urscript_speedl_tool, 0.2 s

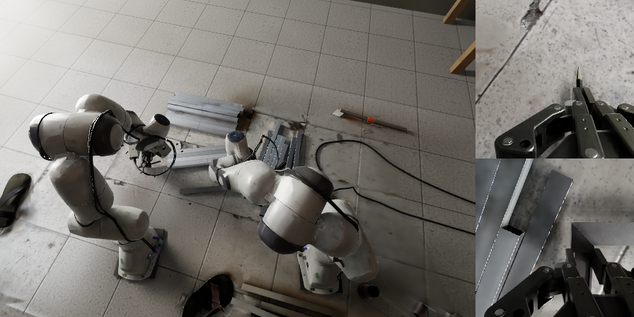R 15 1147 507, 7 99 -9, -99 6 -8, 24. L -473 1155 594, -48 86 -19, -29 5 96, 6. Camera 1180, 0 88 48, 100 0 0

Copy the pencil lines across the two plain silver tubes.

speedl(in_tool([-0.010, 0.003, 0.023, 0.00, 0.01, -0.03]), a=5) # right
rq_move(255) # right
speedl(in_tool([-0.010, 0.000, 0.013, 0.01, 0.00, 0.00]), a=5) # left
rq_move(255) # left
